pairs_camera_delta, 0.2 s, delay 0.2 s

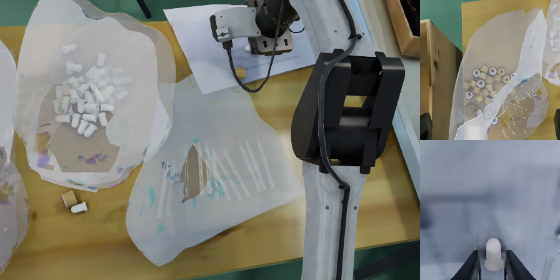R 84 -178 889, -22 24 95, -19 -96 20, 21. L -383 -64 406, -19 -5 98, 98 1 19, 98. Camera 707, 18 -45 -88

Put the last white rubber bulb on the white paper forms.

R: position x=+10 y=-17 z=-49 rotation rx=+1.7 ry=-0.7 rz=+0.6 grip=-1 | L: position x=+0 y=+0 z=+0 rotation rx=+0.0 ry=+0.1 rz=+0.0 grip=+1
